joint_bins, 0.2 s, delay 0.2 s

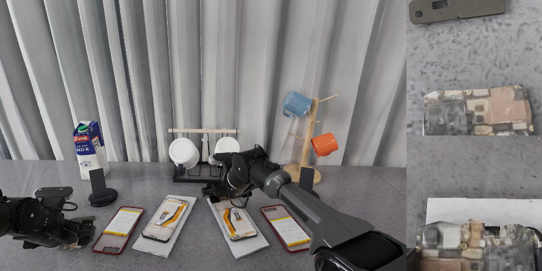R joints 23 139 -131 -3 53 8, 568 -68 51, 56 18 -81, 29 -96 -2, 66. L joints 1 101 -63 1 24 -3, 433 317 30, 57 4 -82, 8 -100 0, 88. Camera 5 -8 476, 92 0 -39, 0 -100 0

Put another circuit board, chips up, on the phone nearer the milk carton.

128 128 129 128 127 128 155 128 128 128 128 128 127 228
